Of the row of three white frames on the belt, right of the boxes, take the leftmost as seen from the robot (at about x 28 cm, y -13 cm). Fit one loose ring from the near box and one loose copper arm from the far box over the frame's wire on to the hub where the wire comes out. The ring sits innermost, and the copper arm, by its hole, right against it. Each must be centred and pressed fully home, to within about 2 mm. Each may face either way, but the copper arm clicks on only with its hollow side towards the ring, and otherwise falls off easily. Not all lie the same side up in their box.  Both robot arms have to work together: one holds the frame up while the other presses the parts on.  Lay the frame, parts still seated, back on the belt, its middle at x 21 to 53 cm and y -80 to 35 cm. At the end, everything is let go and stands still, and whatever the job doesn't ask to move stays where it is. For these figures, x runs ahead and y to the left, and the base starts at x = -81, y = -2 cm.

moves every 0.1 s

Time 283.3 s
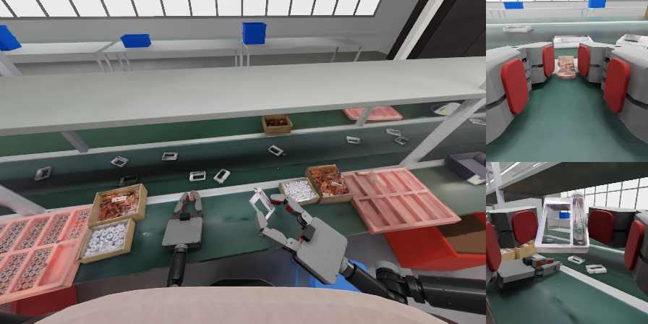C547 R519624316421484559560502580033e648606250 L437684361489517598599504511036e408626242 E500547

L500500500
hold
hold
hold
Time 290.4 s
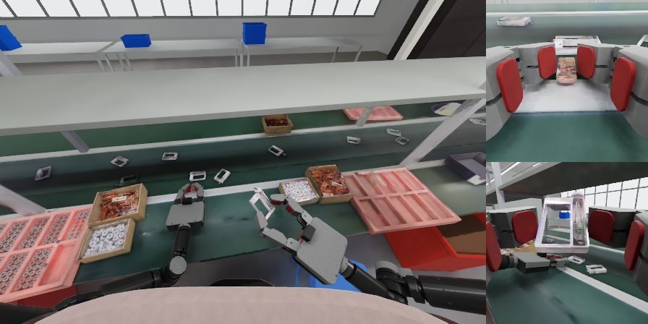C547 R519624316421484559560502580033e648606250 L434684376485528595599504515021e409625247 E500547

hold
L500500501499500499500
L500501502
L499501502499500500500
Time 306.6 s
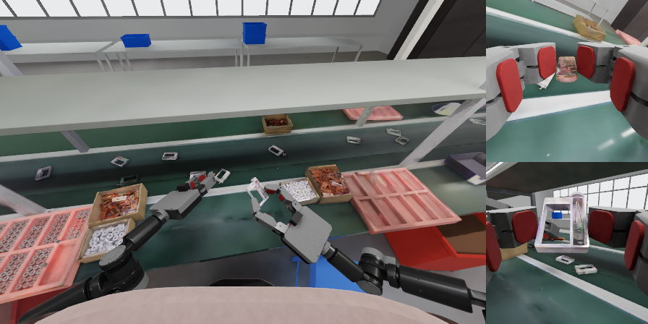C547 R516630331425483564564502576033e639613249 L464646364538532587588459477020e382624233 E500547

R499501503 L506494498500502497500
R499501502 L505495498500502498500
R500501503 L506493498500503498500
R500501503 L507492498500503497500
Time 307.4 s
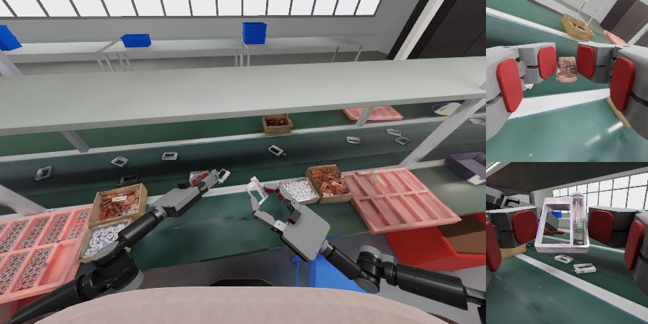C547 R516631333425483564565502576033e638613250 L469641363545530584584453472020e380623235 E500547

R500500502 L504496498
R500501502 L503496499500501499500
R500501502500501500500 L504496499
L503497499500501499500
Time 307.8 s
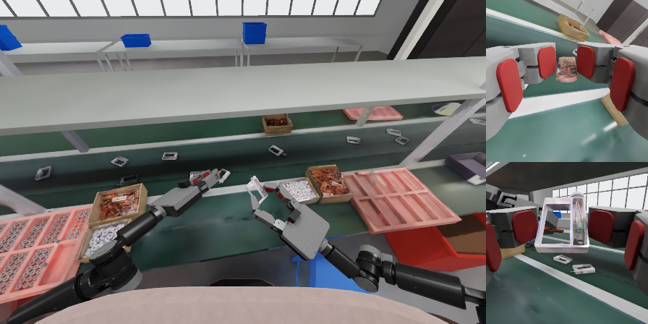C547 R516631334425483564565502576033e637614250 L470639362547529583582451470020e379622236 E500547

R500501501 L503497499500502498500
L501498500
R499500501 L501499500
L502498499
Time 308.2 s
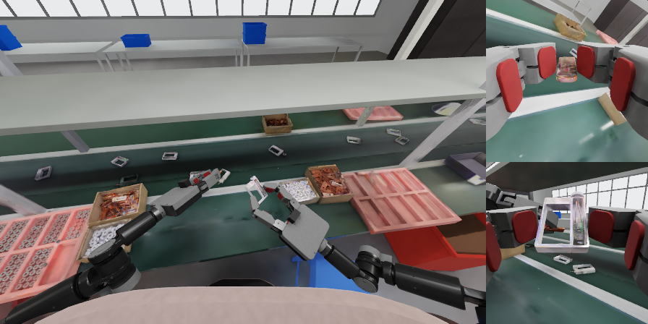C547 R516631334425483564565502576033e637614250 L471638362549529582581450469020e378622236 E500547

R500501501 L502498499499501499500
L502498500
L501498500e502502498
R500501501 L502498499500501499500e502502496
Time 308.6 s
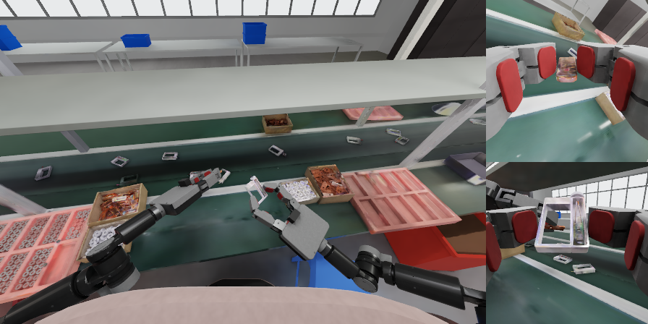C547 R516631334425483565565502576033e637614250 L472637361550529581580449468020e378622237 E500547

R500501501 L502499499
R500501501 L501499500
R500501501
R499501501 L501499500500501499500
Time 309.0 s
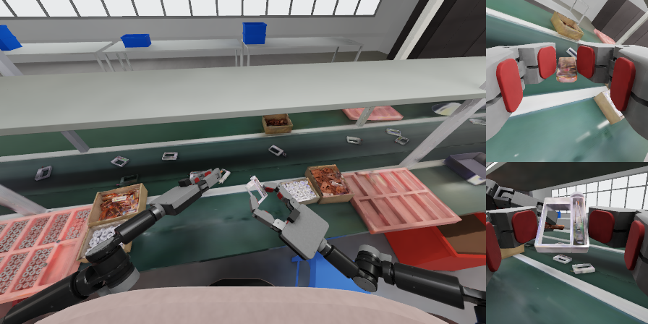C547 R516631335426483565565502576033e637614250 L473637361551529581579448468020e378622237 E500547

L501498499
R500501501 L501498500
L501499500
L502499499500501499500
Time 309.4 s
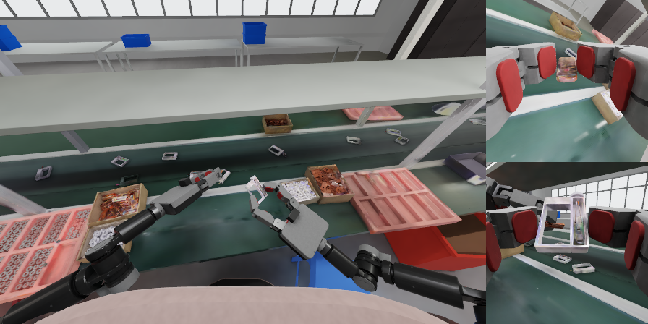C547 R516632335426484565565502576033e637614250 L473636361552528581579448467020e377622237 E500547

R500500501
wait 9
L500500500
hold
L500499500
L500499500
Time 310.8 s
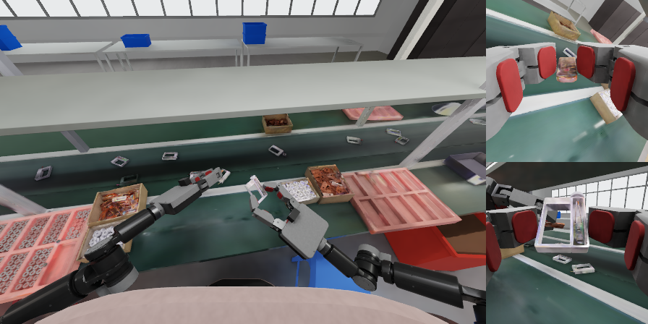C547 R516631335426483565565502576033e637614251 L474635361553528580578447467020e377622237 E500547

L501499500500501499500
L501498499
L500498499500501498500
L501498500
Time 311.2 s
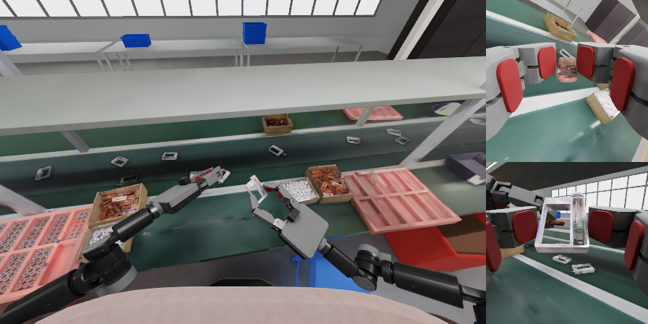C547 R516631335426483565565502576033e637614251 L474633361555526580576445466021e376621237 E500547

L500498500500501499500
L500497499
L500498499500501499500
L501497500500501498500
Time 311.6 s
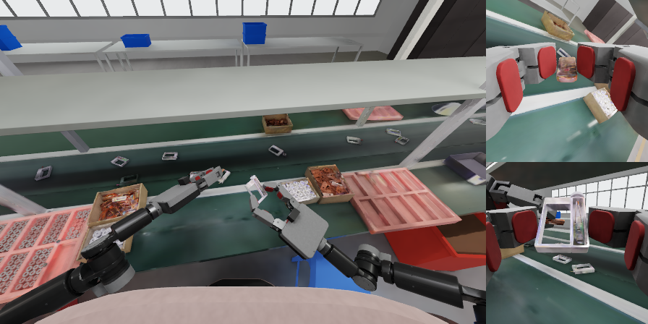C547 R516631335426483565565502576033e637614251 L475633360556525579575444464021e374620237 E500547

L500498500499501498500
L501498499e493496504
L501497499500501499500
L501498499500502499500
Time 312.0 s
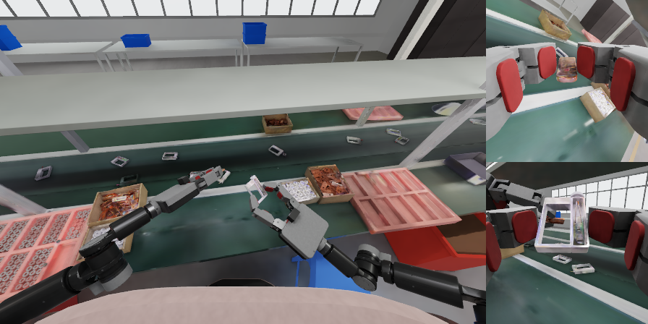C547 R516631335426483565565502576033e637614251 L475632360558525577573442464021e373619238 E500547

L500498500
L500497500500501499500
L501498500500501498500
L501498500
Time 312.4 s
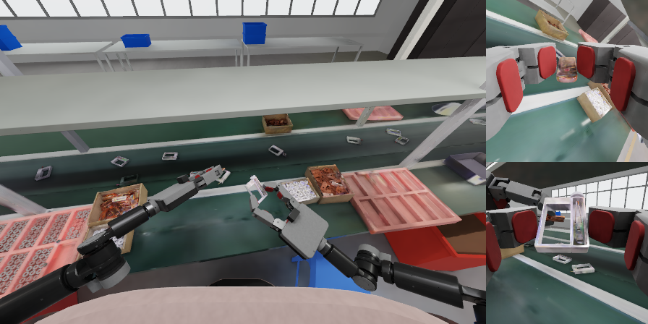C547 R516631335426483565565502576033e637614251 L475631360560524576571441462021e371618239 E500547

L500499500500501499500
L500499499
hold
hold
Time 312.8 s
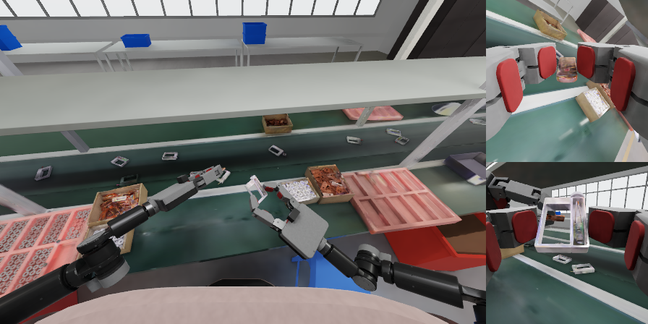C547 R516631335426483565565502576033e637614251 L475630360561523576570440462021e371618239 E500547

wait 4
L501499500
hold
L500500500500501499500
L500499500
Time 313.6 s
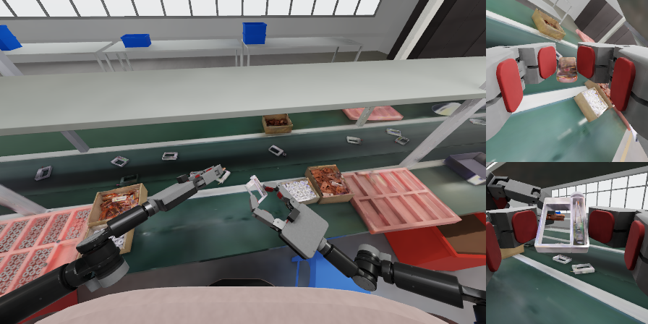C547 R516631335426483565565502576033e637614251 L476630360562523575570440461021e370618239 E500547

L501498500500501499500
L501499499
L500498499500501499500
L501498499500501498500
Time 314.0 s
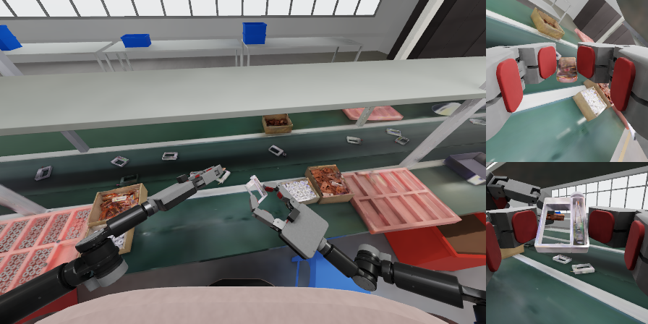C547 R516631335426483565565502576033e637614251 L476629359563522575568439460021e369618239 E500547

L501498500500501498500
L501497500499502498500e493495505
L501497499e492495505
L500497499500501499500
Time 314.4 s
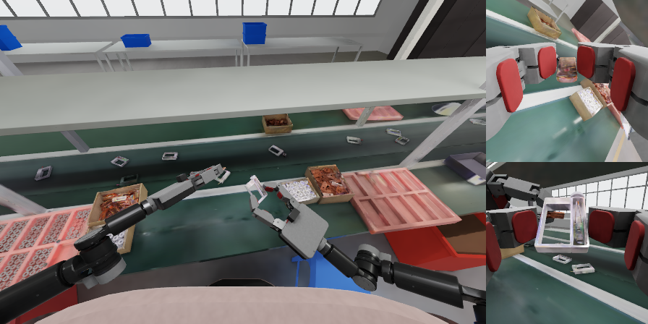C547 R516631335426483565565502576033e637614251 L476628359565521573566437460021e368616240 E500547

L501497499500502498500
L501498500
L500498500500501498500
L501497499
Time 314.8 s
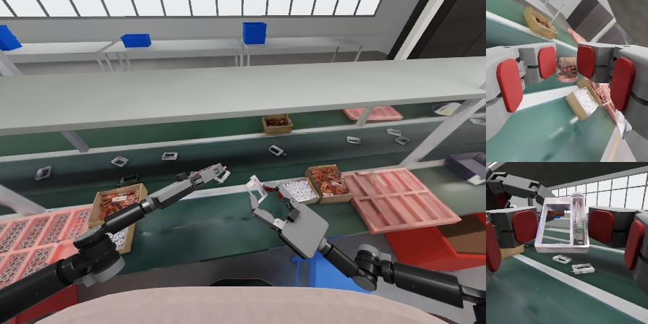C547 R516631335426483565565502576033e637614251 L477627359567519572564436458021e367616240 E500547

L500497500500501498500
L501497499
L500498500500502499500e494496504
L501498499499502498500e494496504
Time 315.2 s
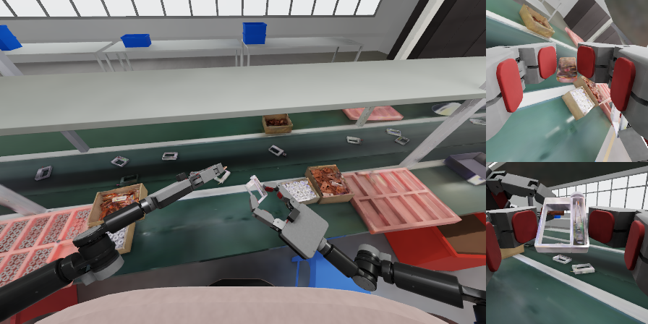C547 R516631335426483565565502576033e637614251 L477626358568518571562434457021e366615241 E500547

L500498500
L501497499500501498500
L501497499
L500497500500502498500
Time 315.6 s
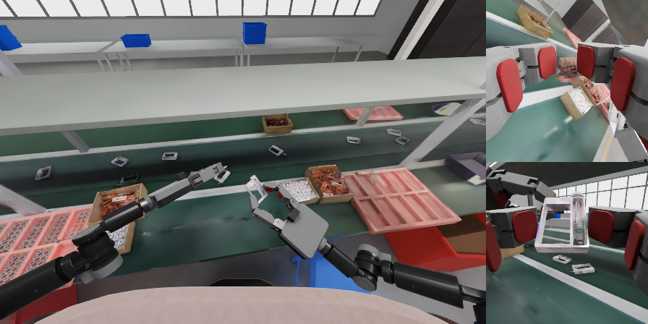C547 R516631335426483565565502576033e637614251 L478625358570517570560433456021e366615241 E500547

L501497499500502498500
L500497500500501499500
L500497500500502498500
L500497500
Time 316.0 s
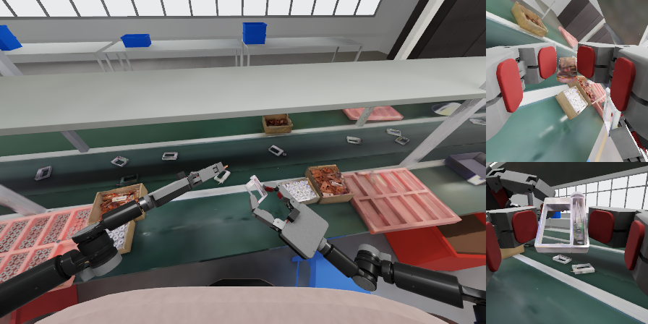C547 R516631335426483565565502576033e637614251 L478624358572515568557431455021e365614241 E500547

L500498500499501499500
L501497499499501498500
L501497499500501498500
L501497499500502498500
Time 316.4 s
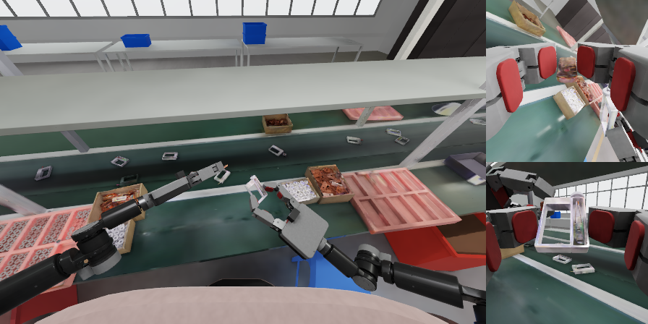C547 R516631335426483565565502576033e637614251 L479623357573514567555430455021e365614242 E500547

L500497499
L500497500500501498500
L500497500
L500497499500501498500
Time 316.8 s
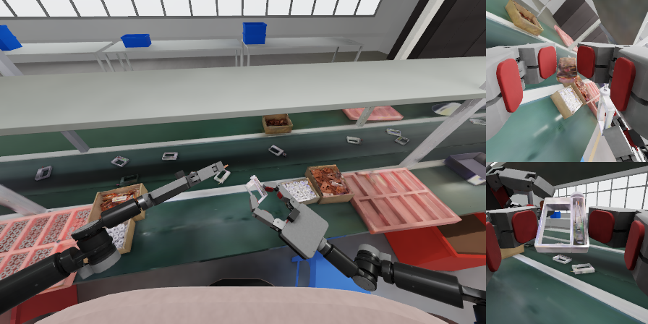C547 R516631335426483565565502576033e637614251 L479622357574513566553429454021e364613242 E500547

L501497499
L500498500500502499500
L500497499
L499498500
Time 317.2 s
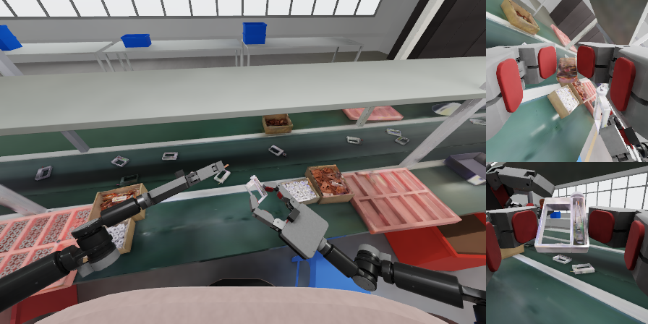C547 R516631335426483565565502576033e637614251 L479621357576512564551428453021e364613243 E500547

L500498500
L500498500500501499500
hold
hold
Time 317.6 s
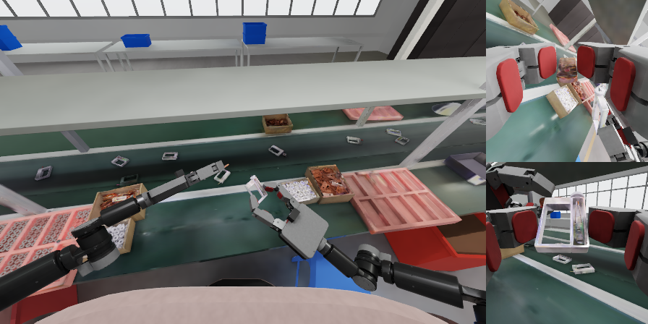C547 R516631335426483565565502576033e637614251 L479621357576511564550428453021e364613243 E500547

hold
hold
R499501500
R497501500
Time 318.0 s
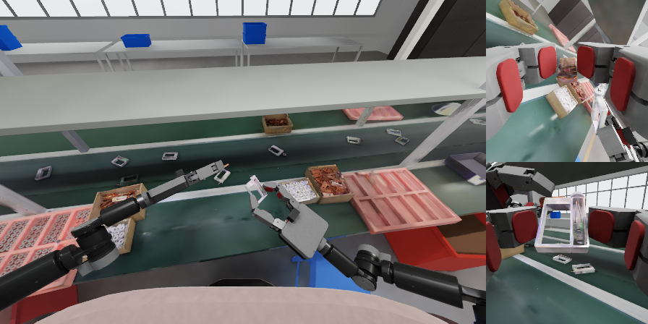C547 R515631335426483565565503576033e636614251 L479620357576511564550428453021e364613243 E500547

R496502500
R494502500
R492502501
R490502501
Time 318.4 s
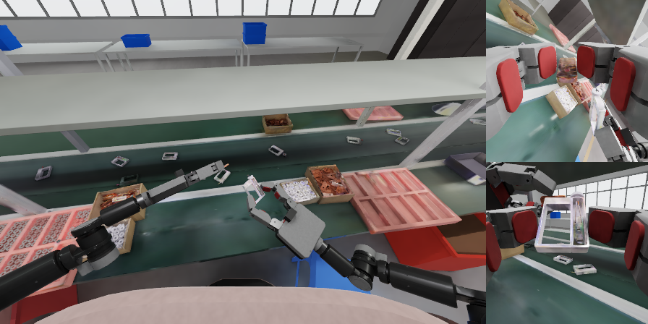C547 R513632336426483565565503576033e634615251 L479620357576511564550428453021e363613243 E500547

R490502500
R489503500
R489503501
R489503500
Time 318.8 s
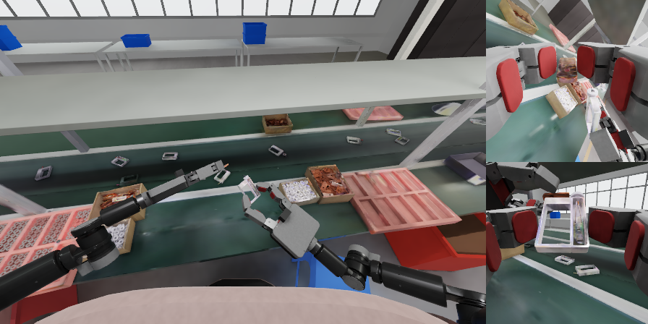C547 R508633336426483565566503575033e630617251 L479620357576511564550428453021e363613243 E500547

R489502500
R489502501
R490503500500501500500
R489503500
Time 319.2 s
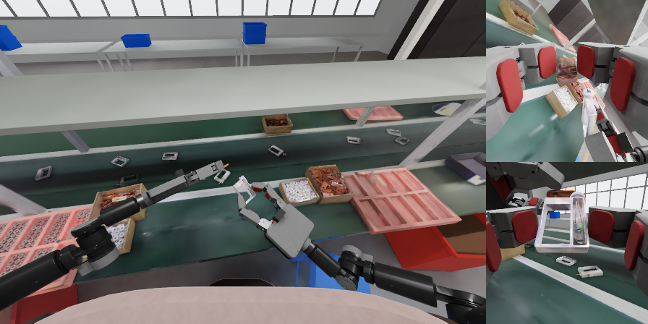C547 R504634336426483565566502575033e626619251 L479620357576511564550428453021e363613243 E500547

R489502501e491502508
R489502501e491501509
R489503500
R490503500
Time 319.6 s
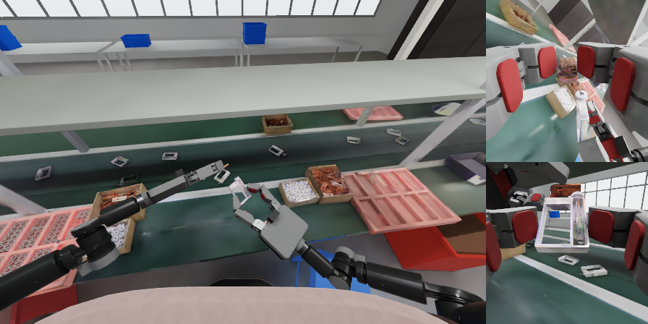C547 R499636336426484566566503575033e622620253 L479620357576511564550428453021e363613243 E500547

R494502500
R494501500
R492501500
R494501501
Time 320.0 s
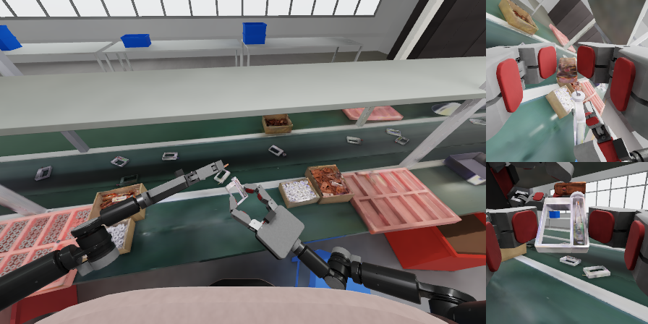C547 R497636336427483566566503575033e619621253 L479620357576511564550428453021e363613243 E500547

R494501501
R494500501
R495500501
R495500501
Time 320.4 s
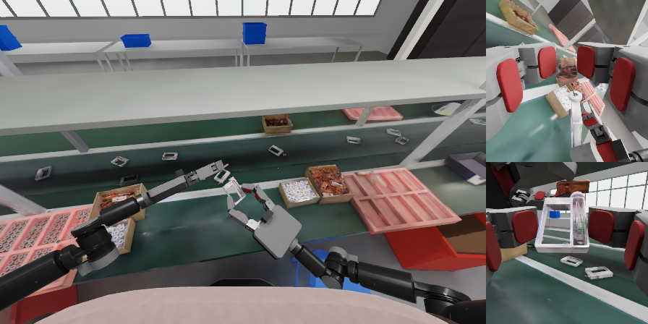C547 R494636337426483566566503575033e617621254 L479620357576511564550428453021e363613243 E500547

R495500501
R496500501
R497500501
R497500501
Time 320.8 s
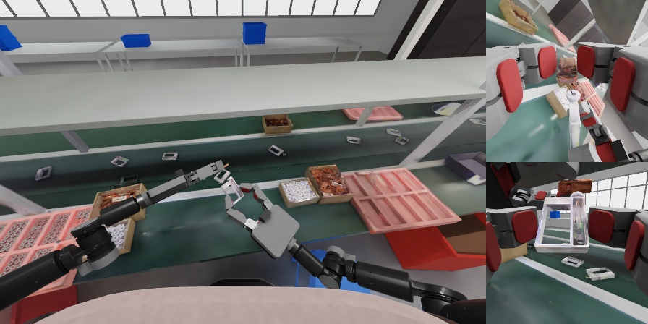C547 R493636337426483566566503575033e616621254 L479620357576511564550428453021e363613243 E500547

R497500501
R497499501
R497499501
hold
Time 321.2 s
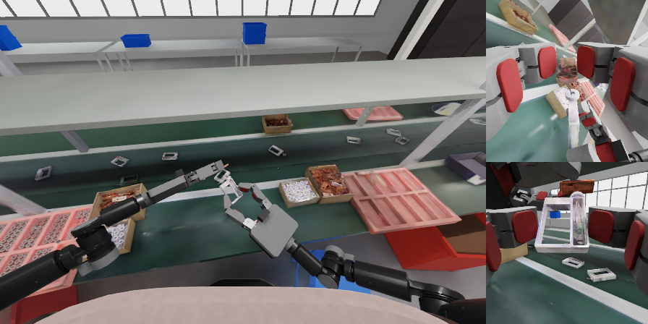C547 R491636337426483566566503575033e615621254 L479620357576511564550428453021e363613243 E500547

R498500500
R498500501
R498500501
R497500501
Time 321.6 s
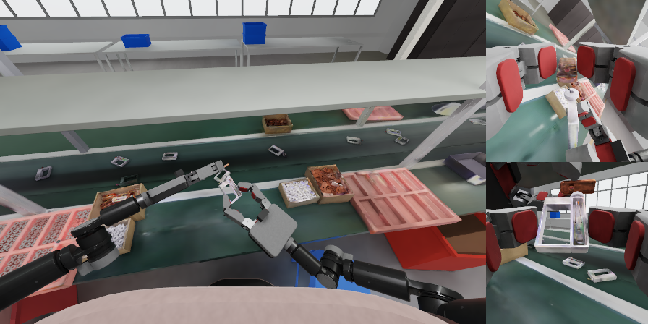C547 R491635337426483566566503575033e615621255 L479620357576511564550428453021e363613243 E500547

R497500501
hold
R499500500
R498500500
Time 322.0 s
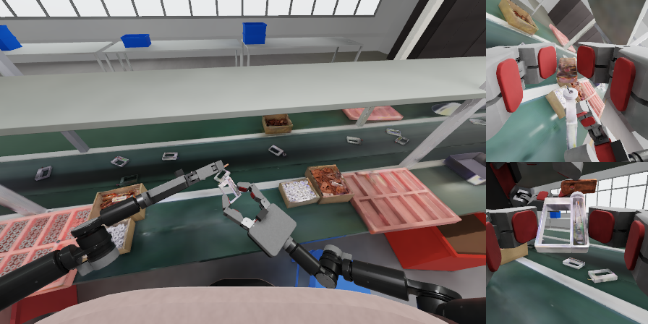C547 R490635338426483566566503575033e614622255 L479620357576511564550428453021e363613243 E500547

R497500501
R498499501
hold
R498500500
hold
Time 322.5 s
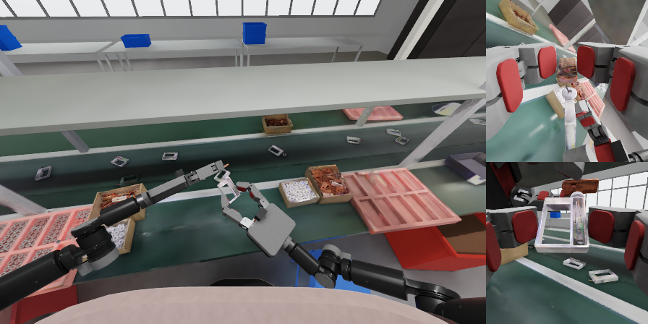C547 R489635338426483565566503575033e613622255 L479620357576511564550428453021e363613243 E500547

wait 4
R499500501
R497499501
R497497501
R497497501
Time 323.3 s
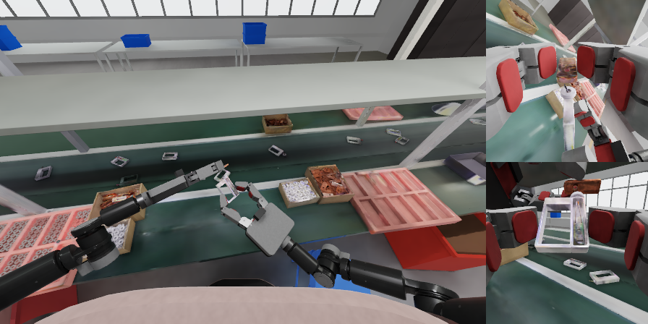C547 R488635338426484565566502575033e613622255 L479620357576511564550428453021e363613243 E500547

R497498501
R497498501
R496498501
R497498500
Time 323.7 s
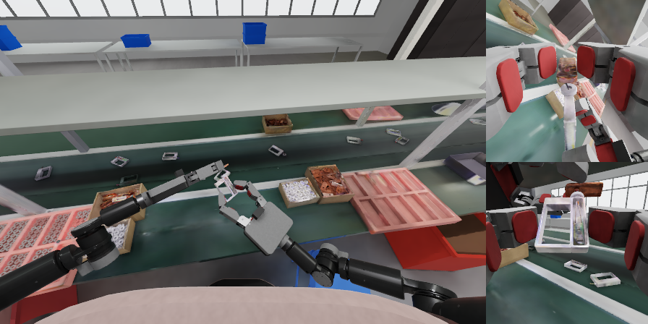C547 R486633338426483565566502575033e612622255 L479620357576511564550428453021e363613243 E500547

R498499500
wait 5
R500500501
hold
R500500501
R499500502
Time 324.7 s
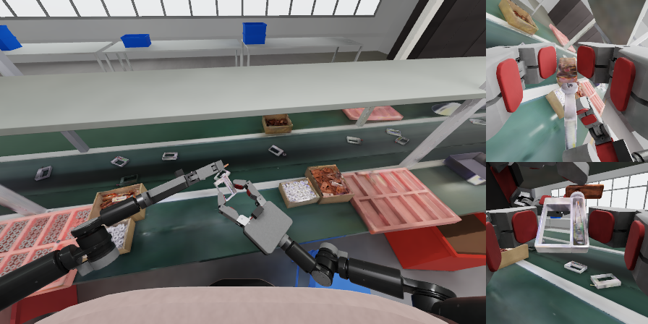C547 R486633339426483565566502575033e612622256 L479620357576511564550428453021e363613243 E500547

hold
hold
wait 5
R499499501
hold
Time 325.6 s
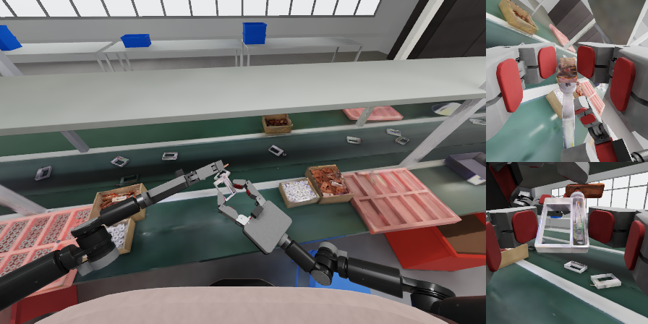C547 R486633339426484565566502575033e611622256 L479620357576511564550428453021e363613243 E500547

R499499501
R499499502
hold
hold
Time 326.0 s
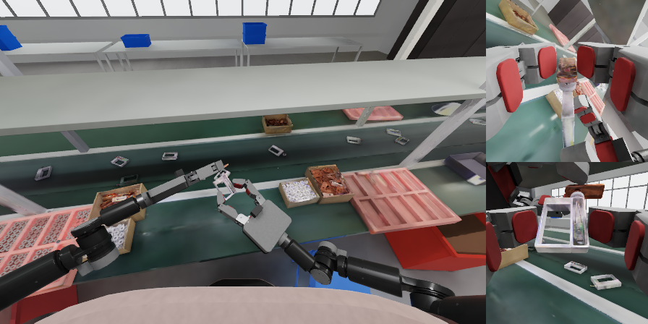C547 R485633340426484565566502575033e611621256 L479620357576511564550428453021e363613243 E500547

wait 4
R500499500
hold
R500499500
R500499500499500501500
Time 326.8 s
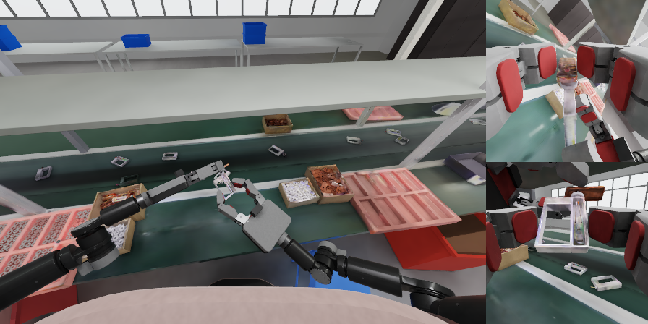C547 R485632340426483565566503575033e611621256 L479620357576511564550428453021e363613243 E500547

hold
R500499500
hold
hold
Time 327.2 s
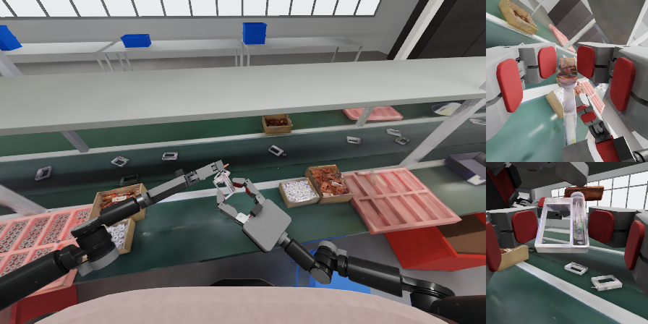C547 R485631340426483565566503575033e611621256 L479620356576511564550428452021e363613243 E500547

hold
hold
hold
R499501500
R499501501
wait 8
R499500501
hold
R499499501
hold
R499499501
hold
hold
hold
hold
hold
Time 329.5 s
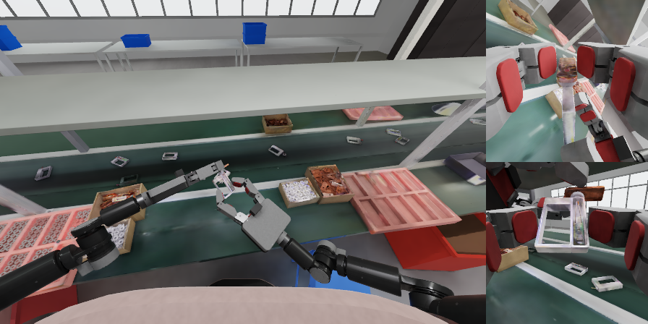C547 R485631340426483565566504575033e611621257 L479620356576511563550428452021e363613243 E500547

R499500500
R499499501
R499499502
R499499501
hold
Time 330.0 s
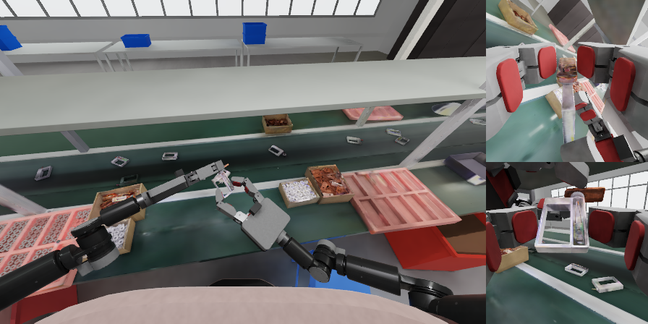C547 R484631341426483565566504575033e610621257 L479620356576511563550428452021e363613243 E500547

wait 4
R500500501
R500500501
R499499501
R499500502
R499500502
hold
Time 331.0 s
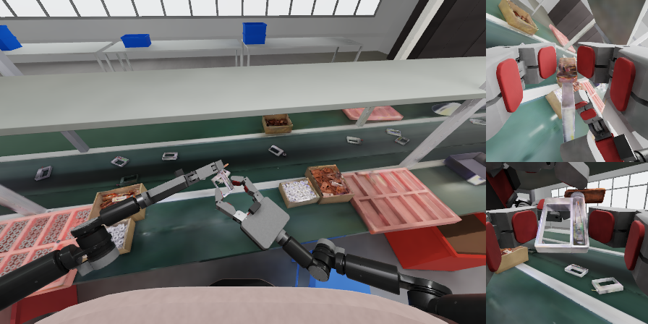C547 R484630341426483565566503575033e610621257 L479620357576511564550428452021e363613243 E500547

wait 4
R500499500
R499499500
R499500501
R499499501
hold
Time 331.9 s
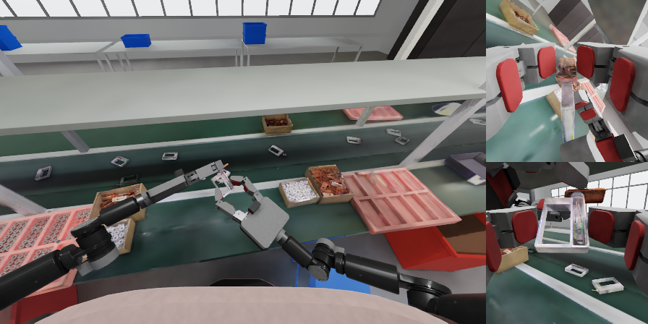C547 R483630342426484565566504575033e610621257 L479620357576511564550428453021e363613243 E500547

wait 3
R500501500
R501501499
hold
R501502499
R501501499
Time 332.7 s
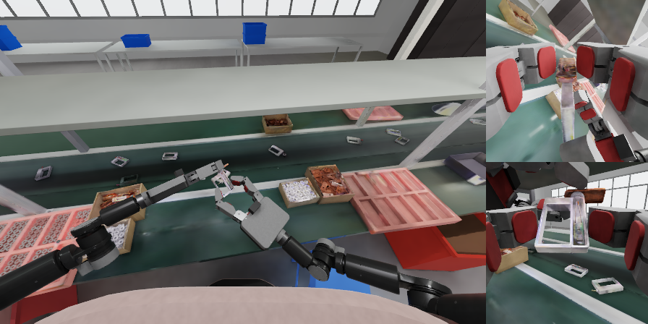C547 R483630341426484565566503575033e610621257 L479620357576511564550428452021e363613243 E500547

R501501499
hold
hold
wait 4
R500502500
